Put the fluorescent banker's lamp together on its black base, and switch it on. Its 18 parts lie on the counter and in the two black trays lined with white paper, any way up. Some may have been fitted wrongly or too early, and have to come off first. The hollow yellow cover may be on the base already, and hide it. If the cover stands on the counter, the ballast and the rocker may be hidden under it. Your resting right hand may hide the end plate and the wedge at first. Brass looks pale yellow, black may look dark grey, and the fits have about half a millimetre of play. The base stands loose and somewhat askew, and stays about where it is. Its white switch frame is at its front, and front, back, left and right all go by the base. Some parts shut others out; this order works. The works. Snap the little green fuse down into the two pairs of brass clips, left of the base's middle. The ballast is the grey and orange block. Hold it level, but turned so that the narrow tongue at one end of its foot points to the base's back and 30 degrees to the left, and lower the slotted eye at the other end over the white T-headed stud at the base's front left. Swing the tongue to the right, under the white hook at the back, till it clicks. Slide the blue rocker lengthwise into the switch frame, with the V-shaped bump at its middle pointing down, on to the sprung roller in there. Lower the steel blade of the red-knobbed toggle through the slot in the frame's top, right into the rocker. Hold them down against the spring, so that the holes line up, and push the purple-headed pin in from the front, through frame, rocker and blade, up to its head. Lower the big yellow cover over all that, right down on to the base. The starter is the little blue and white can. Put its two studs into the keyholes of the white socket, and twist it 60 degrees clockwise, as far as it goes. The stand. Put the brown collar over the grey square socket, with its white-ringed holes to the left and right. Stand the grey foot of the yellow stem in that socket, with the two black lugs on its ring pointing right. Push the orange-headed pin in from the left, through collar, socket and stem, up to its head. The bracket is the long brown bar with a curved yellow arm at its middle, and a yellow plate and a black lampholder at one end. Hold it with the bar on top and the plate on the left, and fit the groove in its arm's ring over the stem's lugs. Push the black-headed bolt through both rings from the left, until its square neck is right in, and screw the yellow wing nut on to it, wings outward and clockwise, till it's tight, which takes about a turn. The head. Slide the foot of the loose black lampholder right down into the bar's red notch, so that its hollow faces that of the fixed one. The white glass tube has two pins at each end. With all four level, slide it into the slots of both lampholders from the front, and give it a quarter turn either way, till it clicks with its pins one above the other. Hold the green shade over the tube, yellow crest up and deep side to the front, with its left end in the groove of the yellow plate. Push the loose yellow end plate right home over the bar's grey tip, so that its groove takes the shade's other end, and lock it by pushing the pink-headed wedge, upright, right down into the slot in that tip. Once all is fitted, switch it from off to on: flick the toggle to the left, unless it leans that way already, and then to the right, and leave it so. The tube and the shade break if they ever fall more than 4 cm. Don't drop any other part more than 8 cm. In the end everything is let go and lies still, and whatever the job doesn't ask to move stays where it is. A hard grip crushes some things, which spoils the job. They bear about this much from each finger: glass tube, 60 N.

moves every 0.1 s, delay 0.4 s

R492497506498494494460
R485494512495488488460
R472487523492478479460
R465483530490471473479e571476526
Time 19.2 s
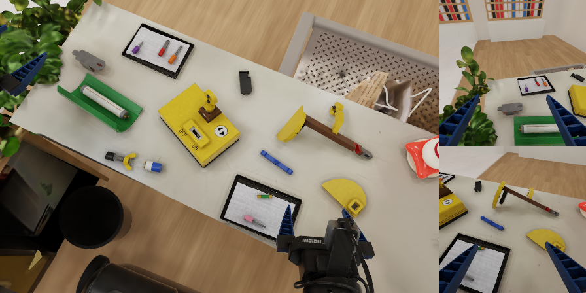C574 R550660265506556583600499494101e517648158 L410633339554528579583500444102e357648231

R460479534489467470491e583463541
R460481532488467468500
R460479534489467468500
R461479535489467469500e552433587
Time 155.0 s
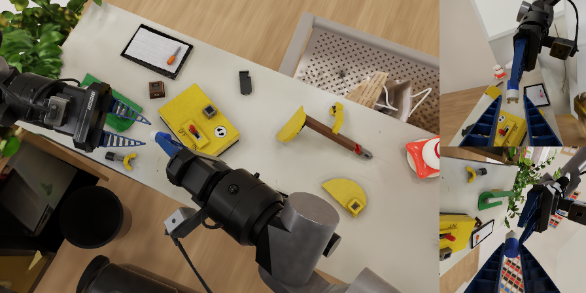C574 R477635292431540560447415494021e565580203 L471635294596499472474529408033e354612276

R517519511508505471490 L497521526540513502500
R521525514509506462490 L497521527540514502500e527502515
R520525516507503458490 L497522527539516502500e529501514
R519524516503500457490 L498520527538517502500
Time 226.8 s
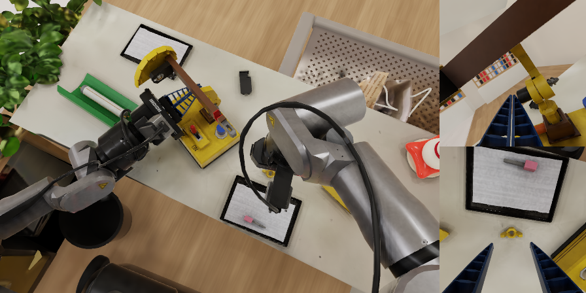C574 R532676289497600495402498519055e553586232 L491656329577482561561550438002e384655247

R500505499
R499500500500499499460
R499500500500499499460
R499500500500500500460
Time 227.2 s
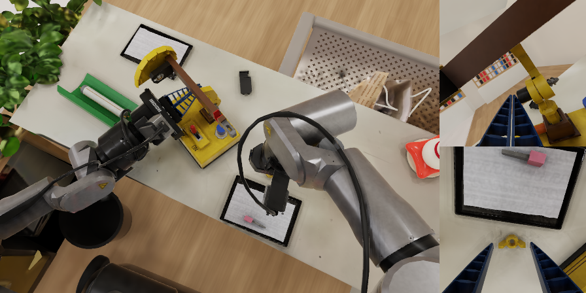C574 R532684288497600495402498519055e552589232 L491656329577482561561550438002e384655247

R500500500500500500460
R500500500500500500460
R500500500500500500460
hold
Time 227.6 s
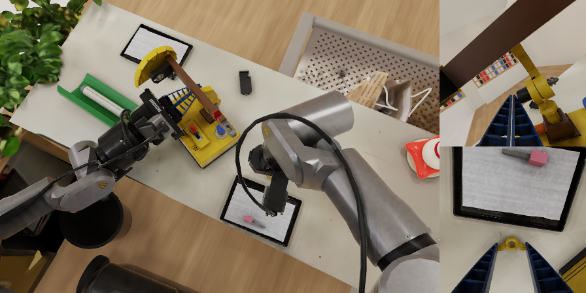C574 R532684288498600495402499519041e552589232 L491656329577482561561550438002e384655247

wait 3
R499488501501501502490
R497475502502502504490
R490467511509507515490
R482466517515511526490
R481470519519515532490
R479473520520517535490
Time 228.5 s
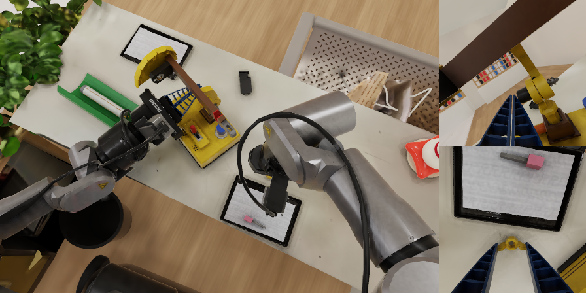C574 R531680288495600495402496520041e554588229 L491656329577482561561550438002e384655247

R479477519520517537490
R480480518520517537490
R480485517519518537490
R479488517518518538490e493568467
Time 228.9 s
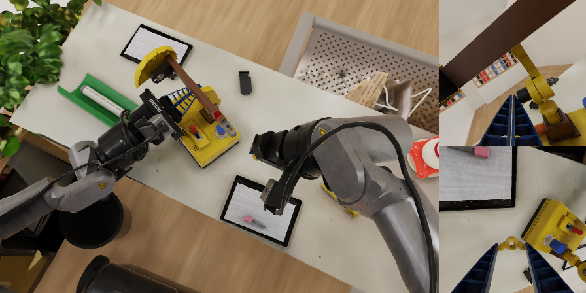C574 R521666296454585524420448530041e561590216 L491656329577482561561550438002e384655247

R479494515517516536490e480581473
R482497515516515534490
R489501511511512525490
R492502507507508517490
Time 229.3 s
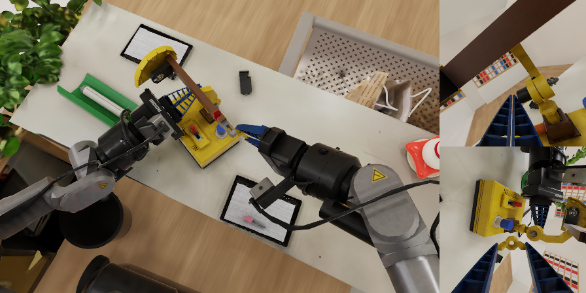C574 R511657305429540557466408521041e563606203 L491656329577482561561550438002e384655247

R498500504504504508490
R500500501501501503490
R502498501
R501498501
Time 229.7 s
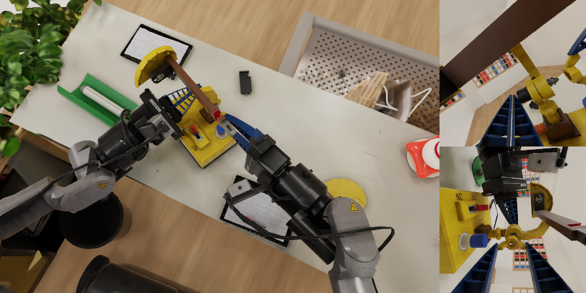C574 R505656310431503573503400507041e554630197 L491656329577482561561550438002e384655247

hold
hold
hold
R499500504499500499490
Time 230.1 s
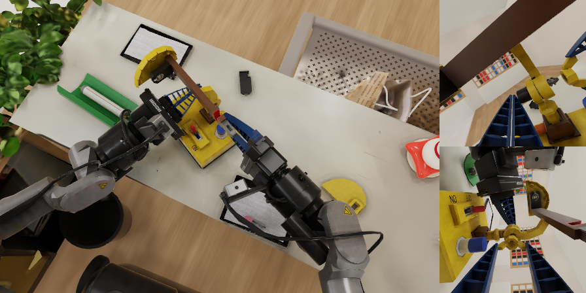C574 R505656310432500573506400506041e552633197 L491656329577482561561550438002e384655247

R497501508497499498490
R497501505498499498490
R498500502
R499502499
R499502499
R499502499
R499502499
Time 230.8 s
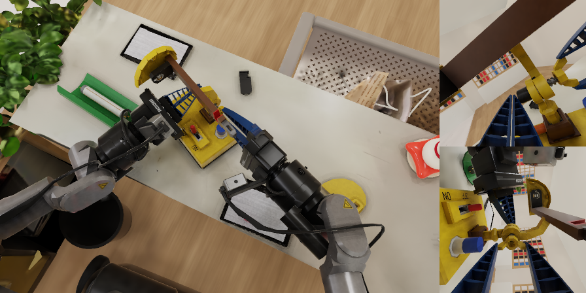C574 R504656313432503573505400508041e552632198 L491656329577482561561550438002e384655247

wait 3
R499501501
R497501502
R496500503
R496499504
R497499503
R497499502
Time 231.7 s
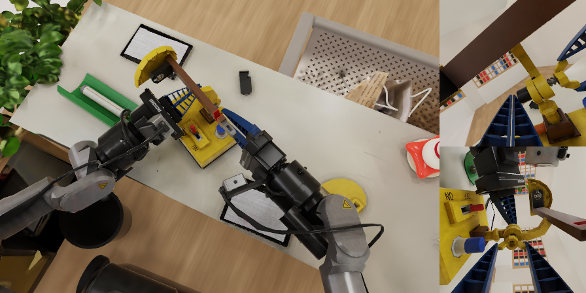C574 R504657313432503573504400508041e552632199 L491656329577482561561550438002e384655247

R497499501 L501501499500500500505
R497499501 L501501499500500500505
R497499501 L501500499499500500505
R498499501 L501500499499500500505
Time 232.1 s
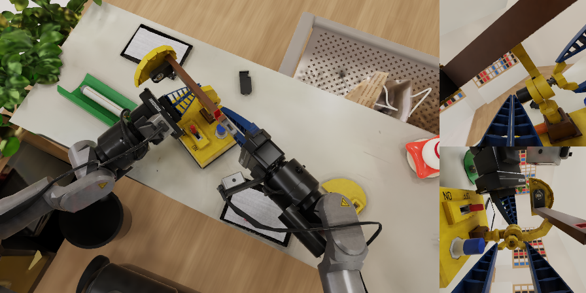C574 R503657313432503573504400508041e552632199 L491656329577482561561550438001e384655247

R498499501 L501500499500500500505
R497499501 L501500499500500500505
R497499501 L501500499500500500505
R497499501 L501500499500500500505
R497499501 L501500499500500500505
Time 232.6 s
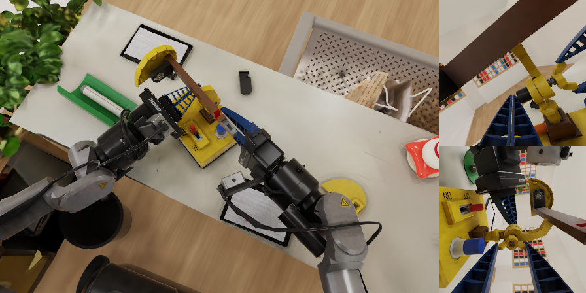C574 R503657313432503573504400508041e552632199 L491656329577482562561549438001e384656246

R497499501 L501500499500500500505
R497499501 L501500499500500500505
R500499499 L500500499500501500505
R502500498 L500500499500501500506
R502500498 L501500499500500500506
R502499500 L500500500500500500505
L499500501500500500505
L499501501500500500505
L499500501500500500505
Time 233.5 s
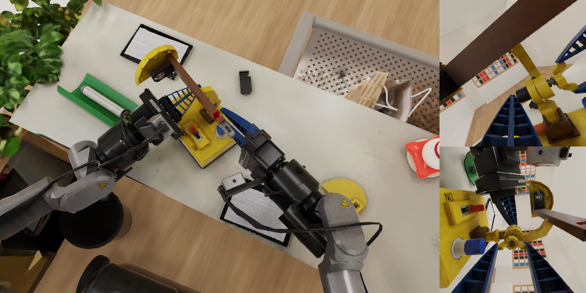C574 R503657313431503573504400508041e552632199 L492656329577482561561550438000e384655247

L499500501500500500505
R500498500500502501490 L499500501500500500505
R499497500501503502490 L500500501500500500505
R499499499 L500500501500500500505
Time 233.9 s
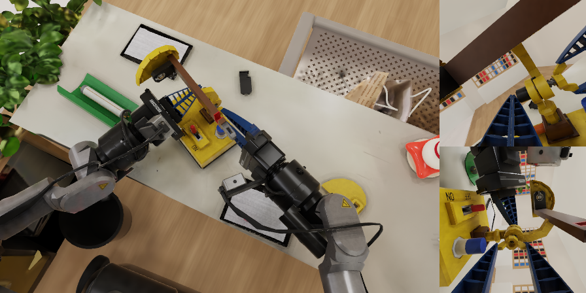C574 R504657313431503573504400508041e552632199 L492656329577482561561549438000e384656247

L499500501500500500505
L499500500500499500505
L500500500500499500505
L500500500500500500505
L500500500500500500505
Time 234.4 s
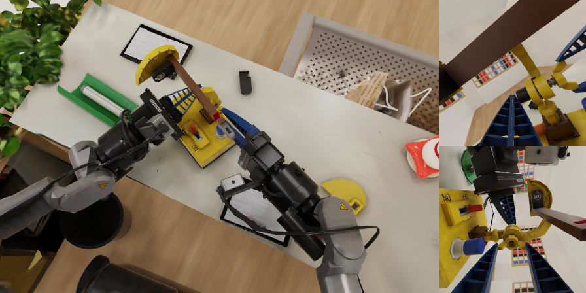C574 R504656313433502574506400507041e551633198 L492656329577482561561550438000e384655247

L500500500500500500505
L500500500500500500505
L500500500500500500505
L500500500500500500505
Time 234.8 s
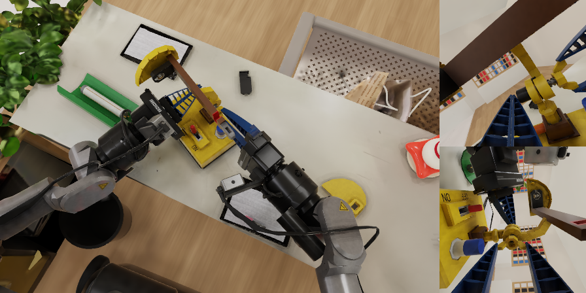C574 R504656313433501574506400507041e551633198 L491656329577482561561550438000e385656246

R498500502 L499500500500500500505
R496500504 L500500500500500500505
R496500503 L500500500500500500505
R498500501 L500500500500500500505
L500500500500500500505
L500500500500500500505
R499501500494500505490 L500500500500500500505
R499501500489500512490 L500500500500500500505
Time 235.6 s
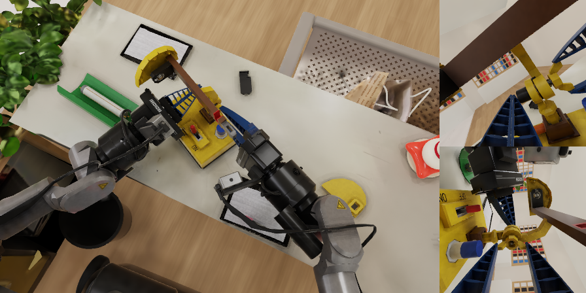C574 R503656314434501575506400507041e551633198 L492656329577482561561549438000e385656247

R499500500482500521490 L500500500500500500505
R499500500477500528490 L500500500500500500505
R499501500476500530490 L500500500500500500505
R499501500476500531490 L500500500500500500505
R499501500476501531490 L500500500500500500505
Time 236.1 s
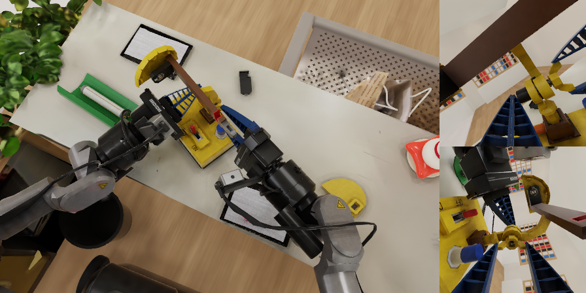C574 R503656314434501575525406523041e552632199 L491656329577482561561549438000e385656247

R499501500476501531490e499501499 L500500500500500500505
R498501500475500531490e500501499 L500500500500500500505
R499500500475500531490 L500500500500500500505
R499500500475500530490 L500500500500500500505
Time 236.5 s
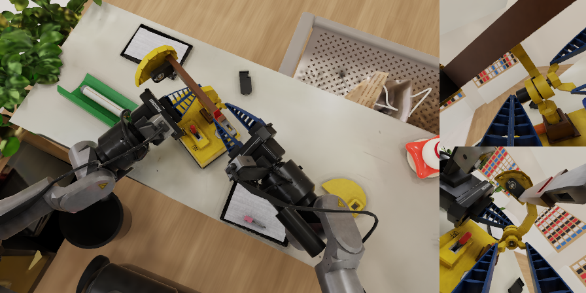C574 R502656314435498576562441552041e553630200 L491656329577482561561549438000e385656247

R499500500475500530490 L500500500500500500505
R499500499475501530490 L500500500500500500505
R498500499475501530490 L500500500500500500505
R499500499476500530490 L500500500500500500505
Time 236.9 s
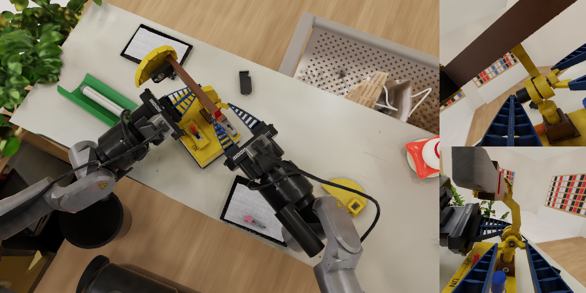C574 R502656314436497577577497564041e554629200 L491656329577482561561549438000e385656247

R499500500476500530490e502496502 L500500500500500500505
R499500500475500530490e502496501 L500500500500500500505
R500500500475501530490 L500500500500500500505
R499500500474501530490 L500500500500500500505
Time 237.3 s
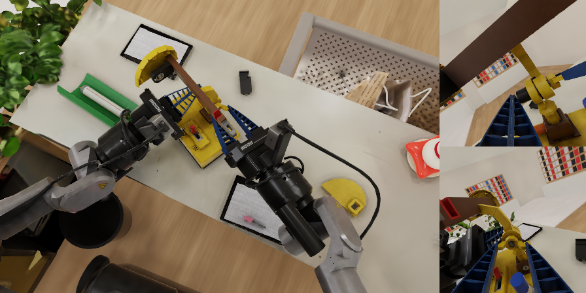C574 R502656314438498579566554553041e556626201 L491656329577482561561549438000e385656247

R499500500474501529490 L500500500500500500505
R499499500475500529490 L500500500500500500505
R499499500475500530490 L500500500500500500505
R500500500475501530490 L500500500500500500505
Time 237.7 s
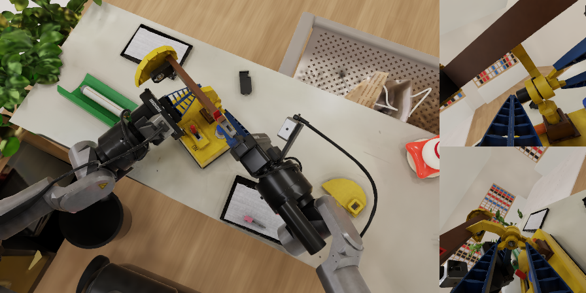C574 R502656314440501580532592523041e557623202 L491656329577482561561549438000e385656247

R500500500475501530490 L500500500500500500505
R499500500475501530490 L500500500500500500505
R500500500476501530490e501496504 L500500500500500500505
R500500500476501531490e500498504 L500500500500500500505
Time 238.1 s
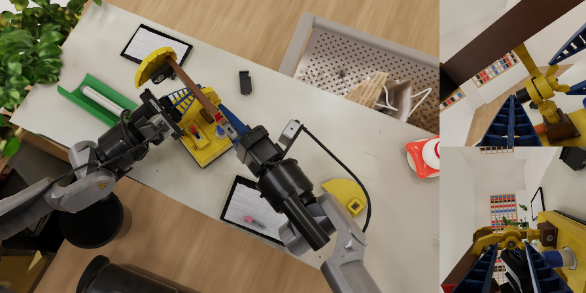C574 R502656315440505580487598485041e559618205 L491656329577482561561549438000e385656247

R500500501477501532490 L500500500500500500505
R499500501477501531490 L500500500500500500505
R499500501476500530490 L500500500500500500505
R499500500477500527490 L500500500500500500505
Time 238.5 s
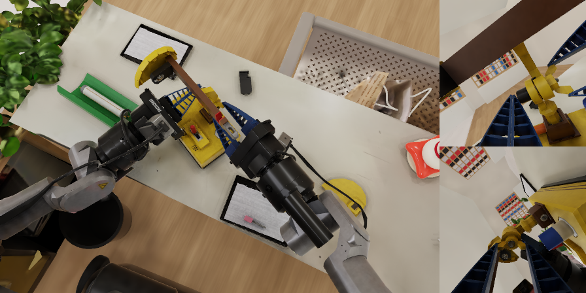C574 R501656315438506578447570452041e560615208 L491656329577482561561549438000e385656247

R500500501479500524490 L500500500500500500505
R500500500483500520490 L500500500500500500505
R500500500486500515490e501497501 L500500500500500500505
R500500500487501514490 L500500500500500500505
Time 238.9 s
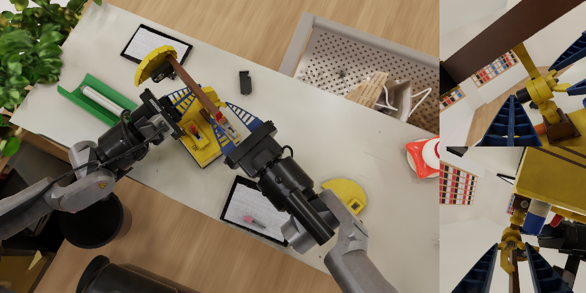C574 R501656315437506577425520437041e560613210 L491656329577482561561549438000e384656247

R501499500487501515490 L500500500500500500505
R500500500489500513490 L500500500500500500506
R500500500492500510490 L500500500500500500506
R500500500496500506490 L500500500500500500505
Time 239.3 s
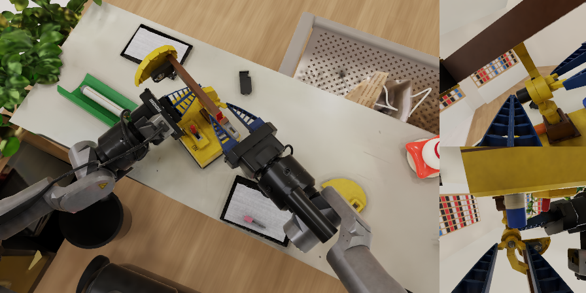C574 R501656315435508576424485437041e560611212 L491656329577482561561549438000e384656247

L500500500500500500505
L500500500500500500505
L500500500500500500505
L500500500500500500505
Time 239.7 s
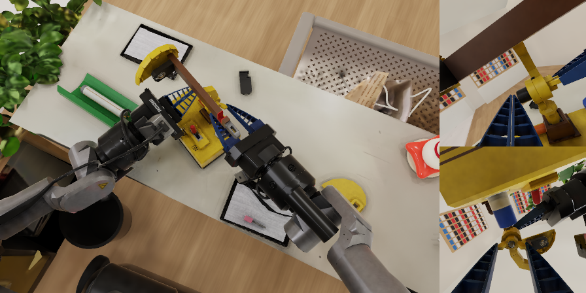C574 R501656315435507575427466440041e560610213 L491656329577482561561549438001e384656247

R500500500500500500514 L500500500500500500505
R500500500500500500513 L500500500500500500505
R500500500500500500511 L500500500500500500505
hold
hold
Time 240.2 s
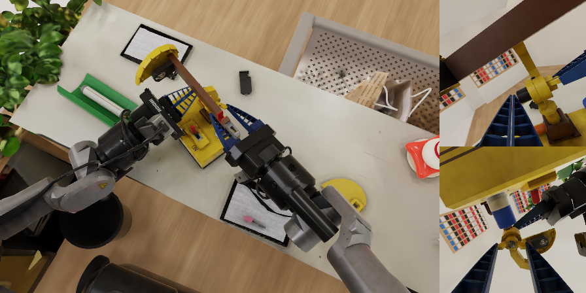C574 R501656315435507575427466440041e560610213 L491656329577482561561549438001e384656247

hold
hold
hold
hold
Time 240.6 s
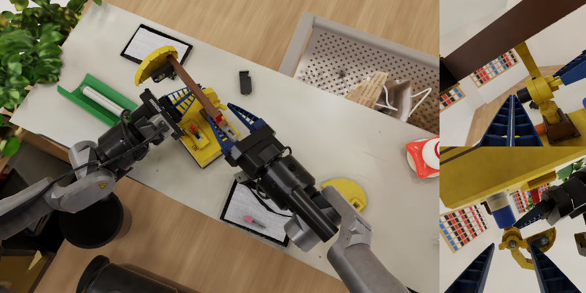C574 R501656315435507575428466440052e560610212 L491656329577482561561549438002e384656247

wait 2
R507499491
R515498482
R518501482501498496500
R516502486503495492500
R511501498508490483490 L491502496
R508502507512485476490 L482504492
R506501513515481472493 L474507488499501502500
R506502515516479469500 L471507484498502504500
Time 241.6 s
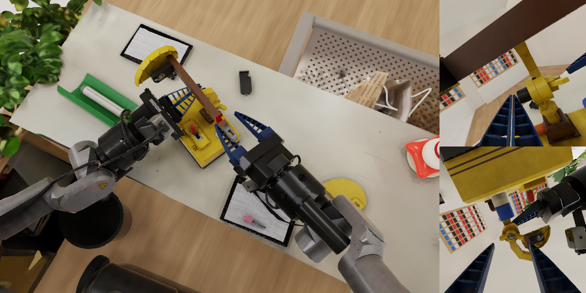C574 R506656309432508573429471436052e561607212 L491656329577482561561549438002e383655246

R506501516517478467500 L469506492494507514500
R505500516517478467500 L468505502490511522500
R506501516517478467500 L461498510489514529535
R506501516517478468500 L459499510488517534535
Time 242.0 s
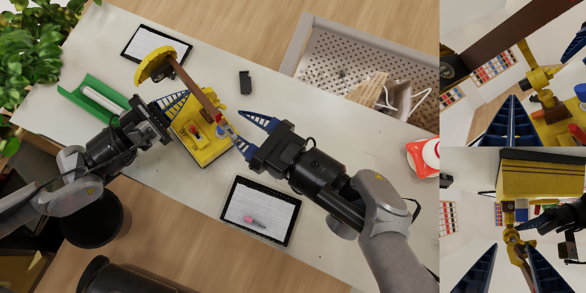C574 R509658311421524556445511417042e558602220 L483658324578485560558551437002e374652246

R505502516517478468500 L459497512489518534522
R502500510510487481500 L475496509494511521500
R502500510510487481500 L471499510493512523500
R507506511514481472500e490490511 L462507508487517532500
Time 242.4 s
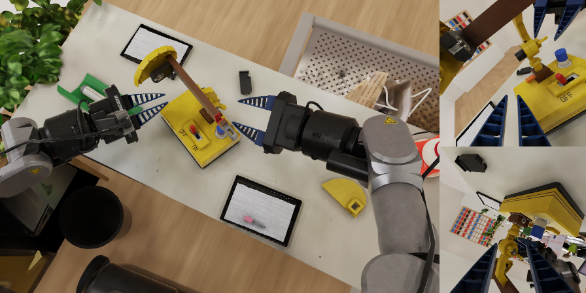C574 R511660317423550539488549414042e552597232 L468662325586529541522552418032e357636256

R504503517516478468500e489486511 L456499517487518535500
R502501520517478470500 L460503514487517534500
R501503518517477469500 L462508512487517533500
R503507518516477468500 L468516510488515529500
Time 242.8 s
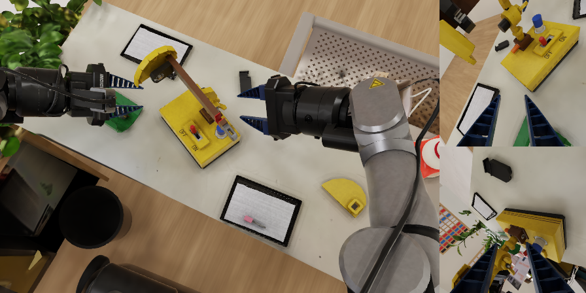C574 R514663320437570532529560426042e546591239 L454664326573567515484539409036e354612275

R502509518516477468500 L474521510490513525500
R502513520516477469500e492495506 L482521506493509518500
R503516520515477469500e491501507 L488515505496505512500
R499521523513481474500 L493508503498502506500
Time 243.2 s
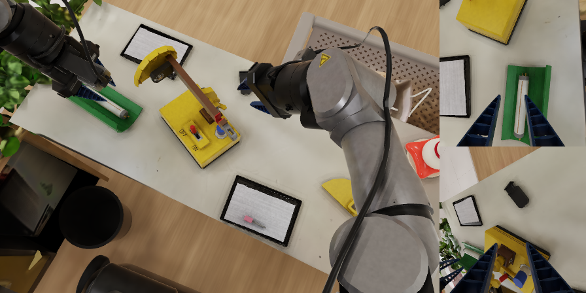C574 R516665328462585536575551457042e542585242 L436669330534593485450505413036e372602289

R499525522511483477500 L498502502
R500522517508488483500
R501518513505492489500e493521505 Le501490501
R501509507502496494500e500518501 Le500490501
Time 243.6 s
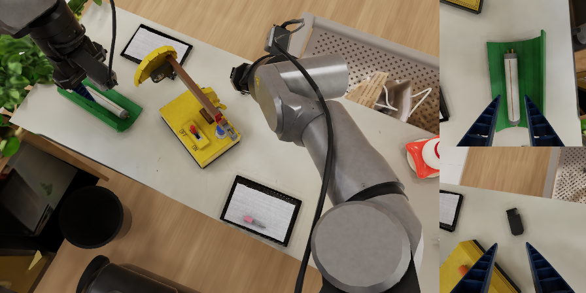C574 R518671338488587548598518493042e538583245 L430676332515596475443488419036e389598294

R499505501 L497498503
hold
hold
hold
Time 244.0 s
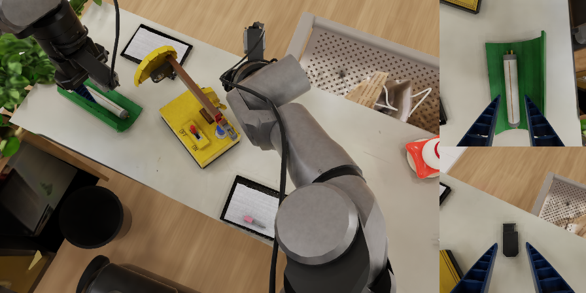C574 R519678343497584554600499507042e533587249 L430676332514596475443487419036e390597294

hold
hold
hold
hold
